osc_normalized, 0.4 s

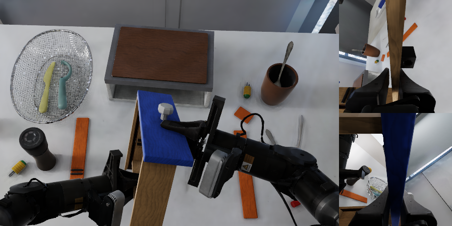R 276 3 312, 33 95 -2, 61 -20 76, 13. L 230 50 152, 33 -84 -42, -61 15 -78, 15. Camera 5 7 861, 49 -1 -87, 2 -100 3

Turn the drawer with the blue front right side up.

[0.002, -0.003, -0.004, 0.000, 0.000, 0.000, 1.00, 0.009, 0.008, 0.011, -0.005, -0.006, 0.008, 0.35]
